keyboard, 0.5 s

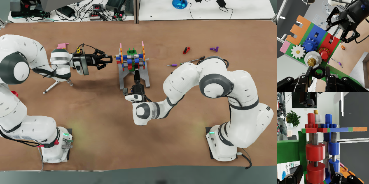R -16 939 566, -10 -27 96, 2 -96 -27, 56. L -181 936 623, 100 3 4, 0 85 -52, 26. Camera 1172, 0 92 39, 100 0 0

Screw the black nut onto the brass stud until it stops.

R> x1 L> r1 x26
